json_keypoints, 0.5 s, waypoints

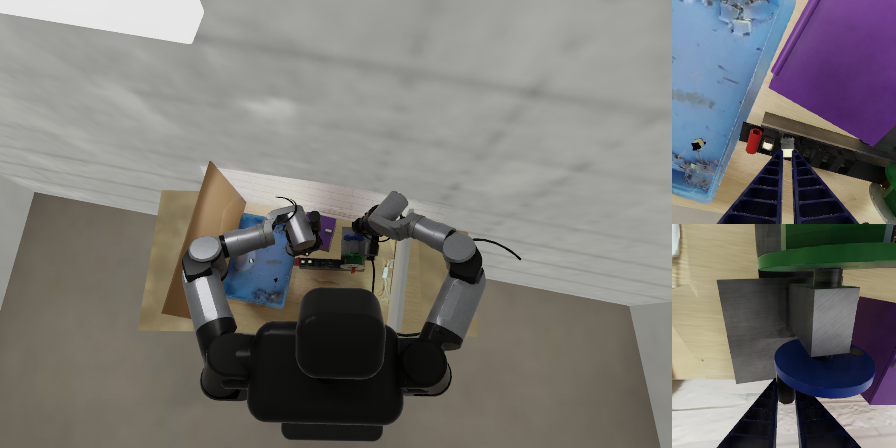R 433 -112 90, 0 17 -99, 2 99 17, 17. L 349 90 94, -1 -1 -100, 30 -95 1, 10. Camera 66 -12 1362, 30 0 -95, 2 -100 1
{"right": {"points": [433.0, -131.9, 208.0, 432.5, -129.9, 86.6, 433.1, -93.5, 92.8]}, "left": {"points": [350.3, 91.6, 213.8, 353.6, 75.5, 93.9, 344.4, 104.3, 93.6]}}

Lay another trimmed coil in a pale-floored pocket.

{"right": {"points": [433.0, -132.0, 208.2, 432.6, -121.6, 88.2, 432.9, -101.9, 91.6]}, "left": {"points": [332.8, 34.6, 212.8, 332.8, 23.8, 92.8, 330.6, 43.7, 92.7]}}
